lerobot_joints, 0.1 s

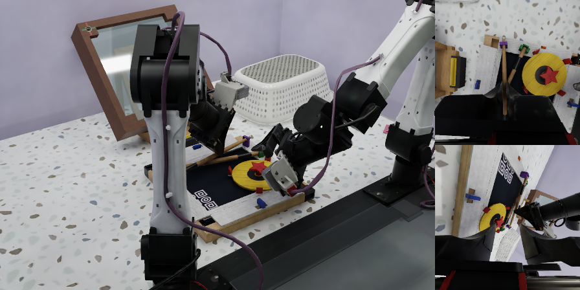R joints 88 80 38 -6 39 -54, 147 -6 101, 65 48 -59, 48 34 81, 59. L joints -38 101 64 -17 27 34, 294 5 65, 13 -68 -72, -98 -18 -1, 9. Camera -515 570 654, 71 -49 -51, -57 -82 0
{"right_j1.pos": 87.8, "right_j2.pos": 80.3, "right_j3.pos": 37.9, "right_j4.pos": -6.0, "right_j5.pos": 39.3, "right_j6.pos": -54.3, "right_grip.pos": 69, "left_j1.pos": -38.1, "left_j2.pos": 101.4, "left_j3.pos": 63.8, "left_j4.pos": -16.9, "left_j5.pos": 27.2, "left_j6.pos": 34.0, "left_grip.pos": 11}

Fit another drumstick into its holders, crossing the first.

{"right_j1.pos": 87.8, "right_j2.pos": 80.3, "right_j3.pos": 37.9, "right_j4.pos": -6.0, "right_j5.pos": 39.3, "right_j6.pos": -54.3, "right_grip.pos": 70, "left_j1.pos": -37.6, "left_j2.pos": 101.0, "left_j3.pos": 62.3, "left_j4.pos": -15.8, "left_j5.pos": 27.9, "left_j6.pos": 34.0, "left_grip.pos": 0}
